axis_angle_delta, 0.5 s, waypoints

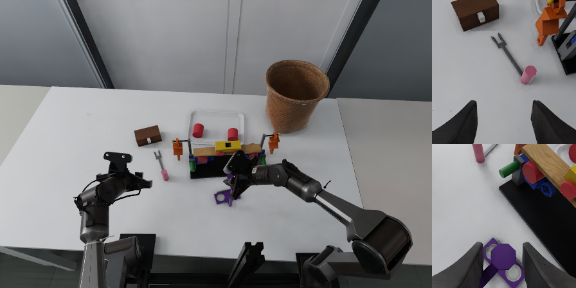R 244 -13 170, 29 58 -76, 89 -45 0, 36. L 220 300 194, 66 -6 -75, -8 -100 0, 49. Camera -141 24 937, 56 2 -83, 6 -100 2

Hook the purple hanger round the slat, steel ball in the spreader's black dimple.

right position: 0.3 0.4 -0.3; rotation: -0.33 -0.94 -0.06 0.6; gripper: 0.0
left position: 0.0 0.0 0.0; gripper: 4.9
